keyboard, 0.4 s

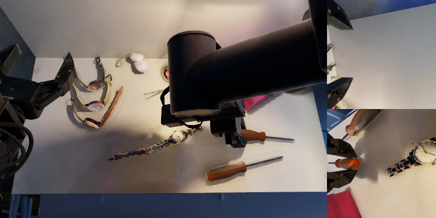R 221 686 200, 50 87 -3, 6 0 100, 29. L -222 509 330, 16 27 95, 99 1 -17, 103. Camera 703, 3 93 36, 100 -4 0

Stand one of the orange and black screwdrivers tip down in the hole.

R> a3 r49 w2 i3 e3 j4 x29
